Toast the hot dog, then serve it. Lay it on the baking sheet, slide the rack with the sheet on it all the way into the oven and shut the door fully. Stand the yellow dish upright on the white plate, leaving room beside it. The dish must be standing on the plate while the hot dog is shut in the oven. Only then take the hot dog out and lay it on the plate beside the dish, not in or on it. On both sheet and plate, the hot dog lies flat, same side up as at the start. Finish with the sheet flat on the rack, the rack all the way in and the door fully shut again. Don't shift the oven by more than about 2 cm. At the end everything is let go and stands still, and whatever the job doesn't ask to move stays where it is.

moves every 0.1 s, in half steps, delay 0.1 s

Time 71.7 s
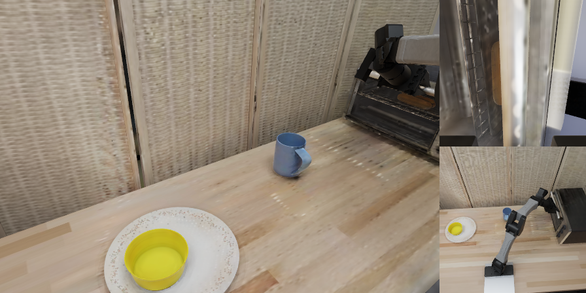C531 R648569452575548546541412525017

R417540439485500514500
R407552434483500518500
R405564433482500520500
R404578430482498524514
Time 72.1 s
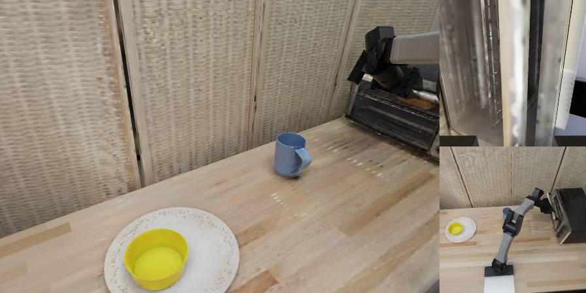C531 R640571447574550545542413526017

R404592430481498526506
R409604433479498525500
R422592431481502521494
R438584435487504518500
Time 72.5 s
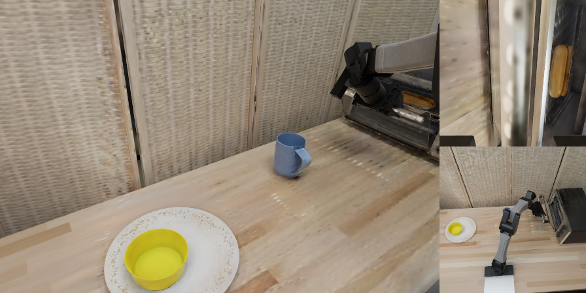C531 R628582442568559543549419533019

R448576441491506516500
R458572449492508514500
R464568459494508515500
R471568465492506514500
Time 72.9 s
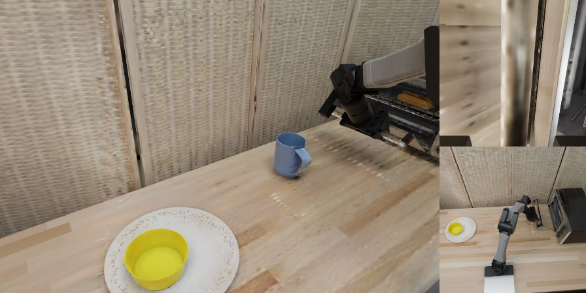C531 R619598434561569538557428540022

R473574466489506515500
R476568470490504513500
R481560473491504511500
R486546476493504508500
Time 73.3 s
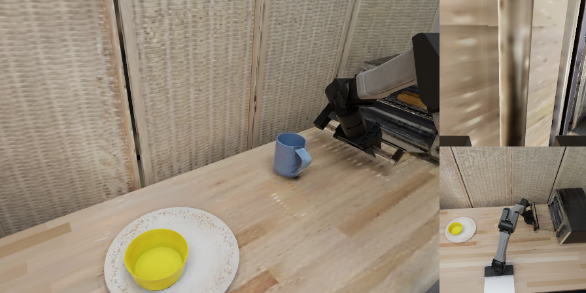C531 R615610431555577534563436543023

R488534480496506507500
R489520482498506503500
R492512482
R495502484
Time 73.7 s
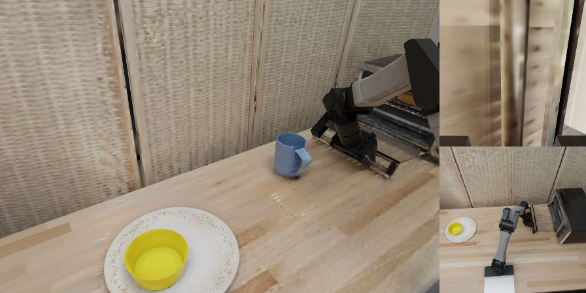C531 R613617430550581531567441545023

R502494485501504494500
R503494483501504494500
R503494483500504496500
R501494482498504495500
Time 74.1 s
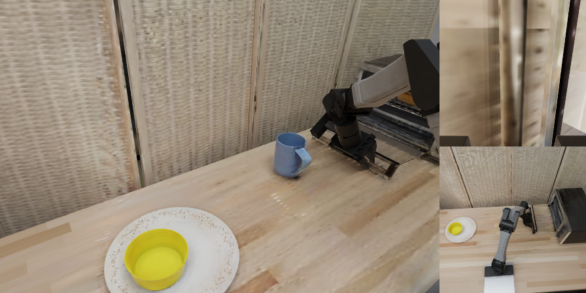C531 R612618430549581531568441545023

R501494482498504495500
R503494483498504495500
R503494483
R503494483
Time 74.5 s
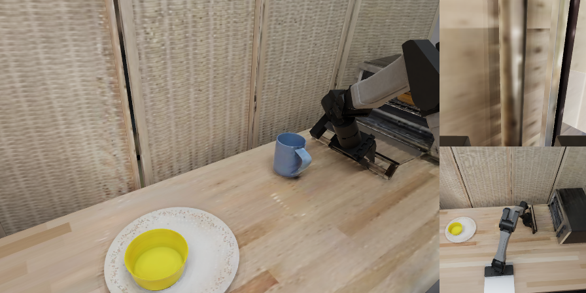C531 R612618430551580532567440544023

R502494485
R500494488
R499494493
R498494499
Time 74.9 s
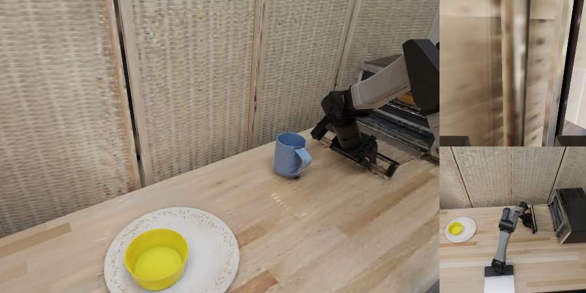C531 R613618428552580530567440544023

R498494503
R499494506
R498494508
R498496508
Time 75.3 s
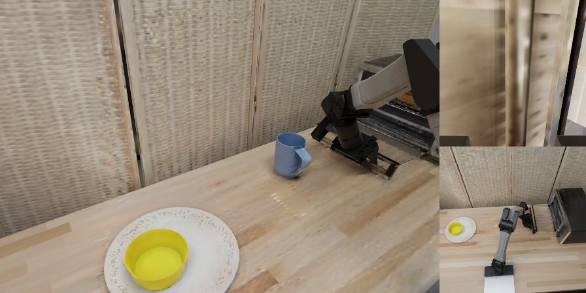C531 R613618427553580529567440544023

R498496508
R498498508
R498498508
R498498508
R498498508503500502507
R498498508503500502507
R498498508503500502505
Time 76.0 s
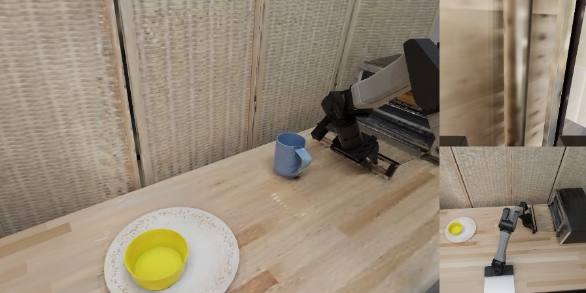C531 R613617427553580529567440544027

R497500505
R498500503
hold
R488488480496502500500
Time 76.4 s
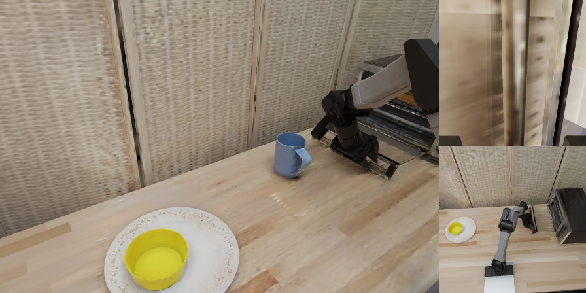C531 R613617427552580530567440544030

R479474456489506499500
R477450448484502496500
R479432444479498493500
R499394490493492487500
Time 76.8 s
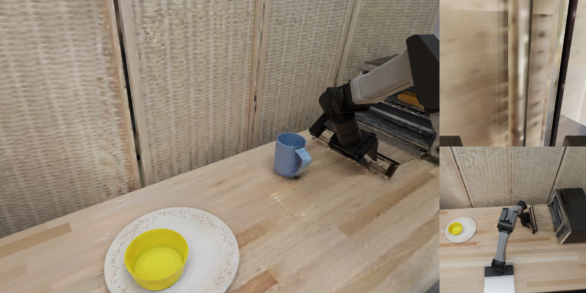C531 R609613424552581528567441545030

R518362533511488481500
R550340595545482466507
R574328638571476448507
R601342635582476432505
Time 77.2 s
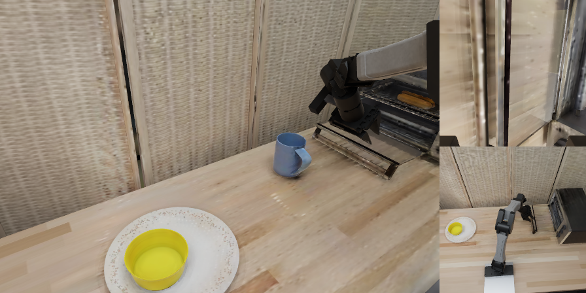C531 R609592432554573543560431541034

R624358618585480422500
R633412573568484421500
R631440549555486423500
R621498534529488441500
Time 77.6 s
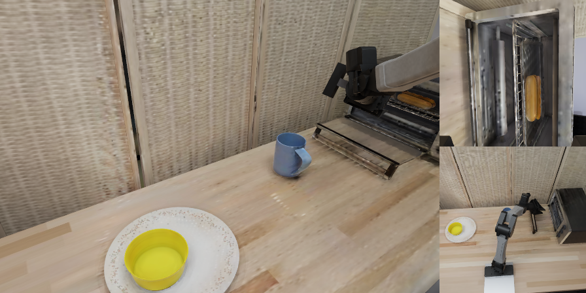C531 R625576448563535570533407517036

R609558531505490459500
R587598533484494479500
R565614532472498493500
R551580536479500500500
